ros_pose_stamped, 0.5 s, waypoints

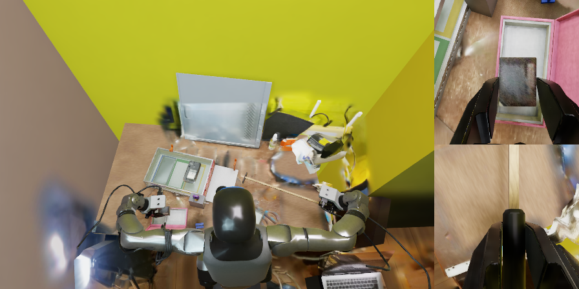R 160 -374 111, 18 38 -91, 90 -44 -1, 18. L 168 286 83, 2 -51 -86, -100 -3 0, 36. Camera -143 41 1156, 50 1 -87, -3 -100 -2
right_pose: {position: {x: 0.1604, y: -0.3735, z: 0.1108}, orientation: {x: -0.829, y: -0.516, z: -0.180, w: 0.116}}
right_gripper: {position: 0.0181}
left_pose: {position: {x: 0.1684, y: 0.2855, z: 0.0829}, orientation: {x: 0.692, y: -0.671, z: 0.192, w: 0.185}}
left_gripper: {position: 0.0358}

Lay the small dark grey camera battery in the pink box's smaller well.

right_pose: {position: {x: 0.1602, y: -0.3735, z: 0.1106}, orientation: {x: -0.829, y: -0.516, z: -0.180, w: 0.116}}
right_gripper: {position: 0.0000}
left_pose: {position: {x: 0.1623, y: 0.3037, z: 0.0760}, orientation: {x: 0.689, y: -0.679, z: 0.180, w: 0.178}}
left_gripper: {position: 0.0000}
